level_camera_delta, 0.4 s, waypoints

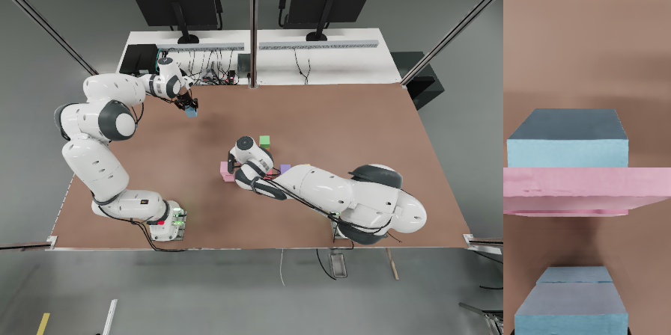R -26 933 332, 0 100 1, -2 -1 100, 60. L -402 902 746, 0 100 0, 100 0 8, 53. Camera 1031, 0 93 36, 100 0 0

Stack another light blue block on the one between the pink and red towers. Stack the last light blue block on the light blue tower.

R501483499500500500526 L544479446500523500459
